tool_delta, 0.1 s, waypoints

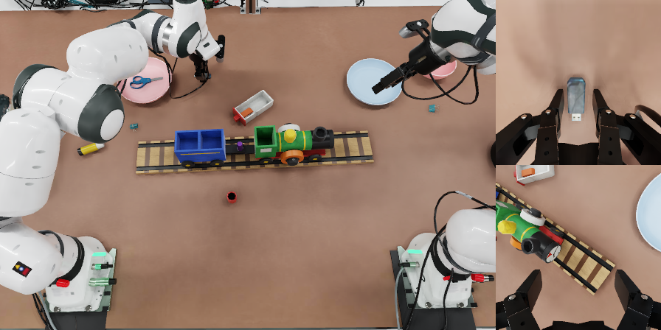R 373 792 541, -45 89 -1, 76 39 53, 83. L -176 1023 757, 0 100 -1, -5 -1 -100, 38. Camera 1035, -1 93 36, 100 1 0

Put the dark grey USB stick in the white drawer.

R500501500500500500501 L500499501501500498462
